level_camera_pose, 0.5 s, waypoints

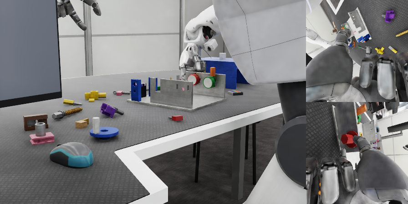R 161 176 1381, 28 44 -86, 34 -88 -33, 37, tips -54 -73 197, -51 -119 197, -28 -79 94, -8 -80 88, 11 -86 81. L -169 -16 1006, 66 75 8, -63 49 59, 61, tips -57 64 193, -56 138 194, -26 85 90, -5 87 85, 13 92 75. Camera 251, 0 20 98, 100 0 0
R540544595528544414534412467037t500500500i500500500m500500500r500500500l500500500 L458496502566575508437549559061t500500500i500500500m500500500r500500500l500500500

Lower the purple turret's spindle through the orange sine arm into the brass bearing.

R537498605510575435572449453040t500499500i500501500 L458496502565575507437549560064
